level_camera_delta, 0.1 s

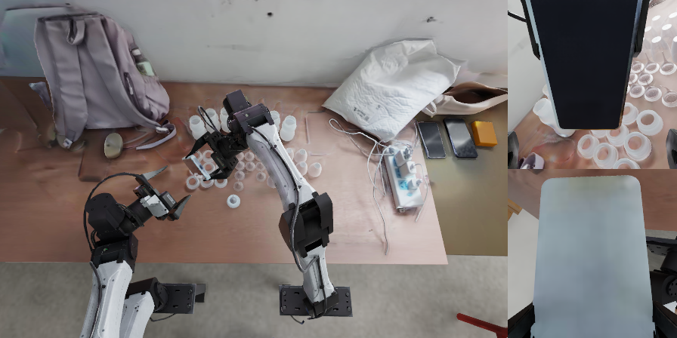R -140 672 270, -80 51 -31, 57 50 -65, 73. L -208 701 230, 64 24 73, 56 51 -65, 98. Camera 887, 1 93 36, 100 -1 0

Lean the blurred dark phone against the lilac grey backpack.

R500500500500500500459 L502501505500500500501
